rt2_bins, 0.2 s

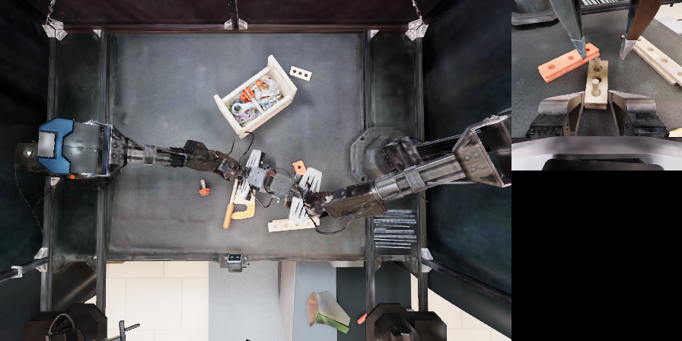R -99 -168 51, 11 32 -94, -92 38 2, 44. L -76 -125 14, -28 -82 -50, -95 32 1, 27. Camera -65 -60 817, 4 0 -100, 0 -100 0

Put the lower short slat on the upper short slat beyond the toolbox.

0 128 128 122 128 128 128 70 128 128 128 128 128 128 196
